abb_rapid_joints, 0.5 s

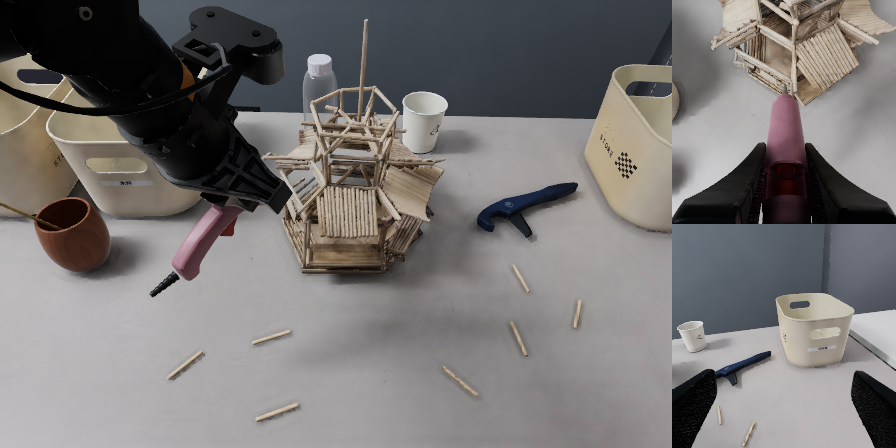R joints -7 0 2 3 9 1, 178 -338 199, 97 -22 -10, -23 -97 -6, 100. L joints -47 86 -68 6 51 -5, 294 89 195, 41 -22 -89, -57 -82 -7, 25. Camera -18 -2 463, 71 0 -71, 2 -100 1
T_ROB_R: MoveAbsJ [-7.1,0.2,2.1,3.1,9.1,0.6], vmax, fine, tool0;
T_ROB_R: g_MoveTo 99.8;
T_ROB_L: MoveAbsJ [-47.0,86.4,-68.2,6.0,51.0,-5.4], vmax, fine, tool0;
T_ROB_L: g_MoveTo 24.7;

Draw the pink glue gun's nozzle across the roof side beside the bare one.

T_ROB_L: MoveAbsJ [-50.4,88.9,-71.6,7.3,51.2,-9.9], vmax, fine, tool0;
T_ROB_L: g_MoveTo 0.0;
